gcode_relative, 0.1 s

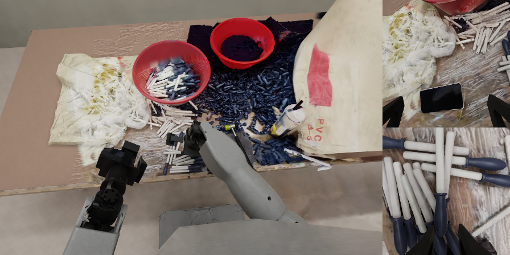R 410 41 70, 4 20 -98, 98 -19 0, 26. L 358 252 238, 77 0 -63, -33 -85 -41, 89. Base. Head -6 66. Camera 165 55 841, 41 -4 -91, -10 -100 0

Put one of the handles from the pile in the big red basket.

T1 G91 G1 X-2.2 Y5.2 Z-3.3 A0.4 B0.2 C0.3 S27.2
T2 G91 G1 X0.0 Y0.0 Z0.0 A0.0 B0.0 C0.0 S89.3
